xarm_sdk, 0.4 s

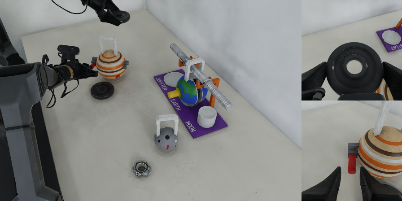R 238 250 80, 58 65 -49, 75 -66 1, 32. L 425 361 199, 70 -26 -66, -35 -94 -1, 94. Camera 126 -558 669, 31 64 -71, 89 -45 -1
right.set_servo_cartesian([238.5, 250.1, 80.3, 178.9, -61.0, 49.3])
right.set_gripper_position(273)
left.set_servo_cartesian([425.2, 360.9, 199.0, -179.4, -48.6, -21.1])
left.set_gripper_position(799)

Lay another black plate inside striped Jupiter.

right.set_servo_cartesian([263.4, 272.0, 61.0, 179.2, -61.5, 48.1])
right.set_gripper_position(270)
left.set_servo_cartesian([425.1, 361.1, 198.9, -179.4, -48.6, -21.0])
left.set_gripper_position(452)
